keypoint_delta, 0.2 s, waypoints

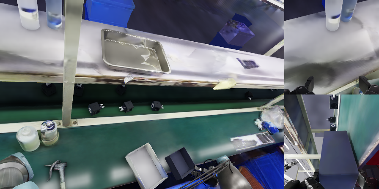R 711 909 240, -93 1 37, 1 100 0, 72. L -344 386 405, 6 88 46, 100 -3 -9, 88. Camera 949, 30 74 60, 93 -38 0

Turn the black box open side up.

R500499499498488500502519500 L500500500504500500496500500
